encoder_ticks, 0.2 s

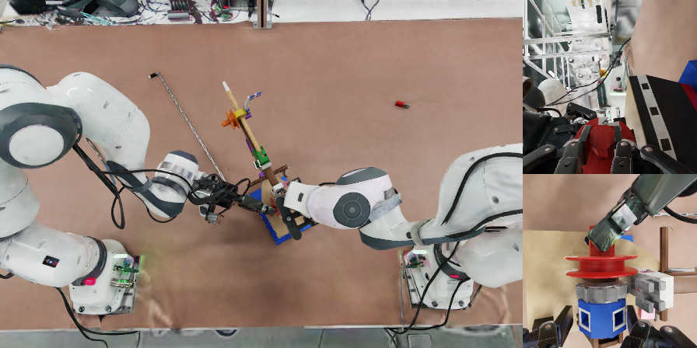R joints 30 -6 40 -154 -43 165 -7, 160 -80 138, 31 21 -93, 82 43 38, 58. L joints -21 28 -31 -146 -117 112 -86, 126 -5 140, -35 -93 -7, 11 3 -99, 24. Camera -85 18 1042, 34 0 -94, -1 -100 -1
2390,1976,2504,296,1562,3920,1968,58,1812,2364,1701,392,719,3320,1067,24

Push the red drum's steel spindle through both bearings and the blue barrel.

2413,1947,2496,283,1634,3917,1916,58,1812,2362,1703,395,727,3320,1061,37
